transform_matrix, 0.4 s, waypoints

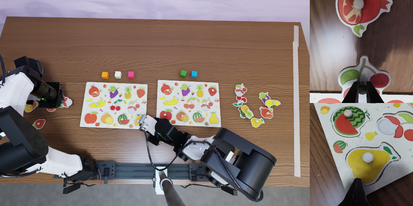R 184 39 18, 36 70 -61, 90 -44 2, 0. L 280 396 68, 2 1 -100, 100 2 2, 11. Camera 60 0 795, 29 -1 -96, 1 -100 1
right matrix: 0.261 0.896 0.359 0.184 0.557 -0.443 0.703 0.039 0.789 0.016 -0.615 0.018; gripper: 0.000
left matrix: -0.025 0.999 0.022 0.280 1.000 0.024 0.011 0.396 0.010 0.022 -1.000 0.068; gripper: 0.011

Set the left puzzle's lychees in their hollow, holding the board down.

right matrix: 0.294 0.897 0.330 0.176 0.604 -0.442 0.663 0.029 0.741 0.004 -0.672 0.003
left matrix: 0.644 0.765 0.004 0.277 0.765 -0.644 0.000 0.273 0.003 0.003 -1.000 0.072; gripper: 0.004
